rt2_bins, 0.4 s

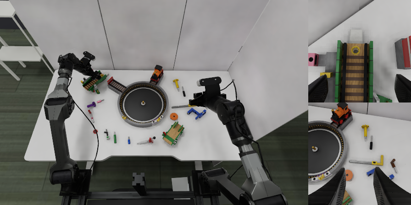R 300 -241 317, 70 18 -69, 23 -97 -2, 33. L 576 309 97, 35 -27 -90, -58 -82 2, 79. Camera -106 -36 939, 51 -2 -86, 1 -100 3

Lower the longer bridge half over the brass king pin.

0 128 128 128 128 128 128 168 138 128 117 128 124 124 54
